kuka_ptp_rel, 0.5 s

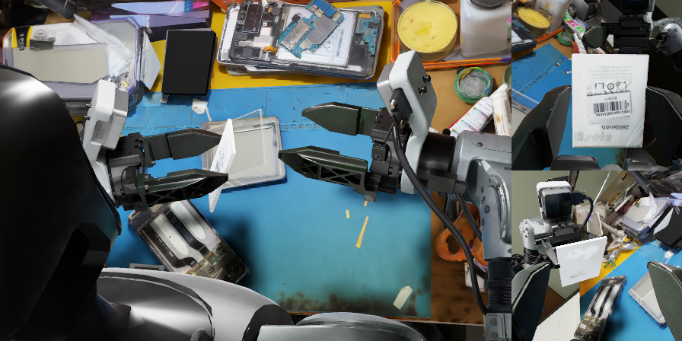R joints -13 -31 -4 -11 49 43 72, 208 -61 139, 15 99 6, 75 -7 -66, 69. L joints -6 25 12 -46 -52 71 -40, 183 22 134, 27 -94 -20, -77 -34 54, 55. Camera 5 -201 729, 26 28 -92, 13 -96 -26

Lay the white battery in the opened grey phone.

R: PTP_REL {A1 -4.04, A2 -4.26, A3 2.11, A4 1.50, A5 -5.02, A6 -2.38, A7 2.49}
R: GRIP(70.4)
L: PTP_REL {A1 -0.24, A2 11.01, A3 -2.42, A4 -5.82, A5 -2.56, A6 0.28, A7 5.71}
L: GRIP(44.2)
